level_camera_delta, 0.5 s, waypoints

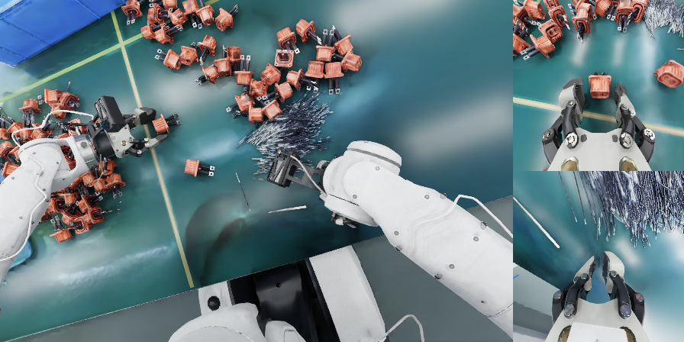R 4 694 35, -21 97 8, 35 0 94, 12. L -385 686 163, 76 50 42, 48 1 -88, 52. Camera 713, -21 98 7, 98 21 0

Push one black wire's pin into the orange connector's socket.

R500509500500500500501 L500500502500501500501
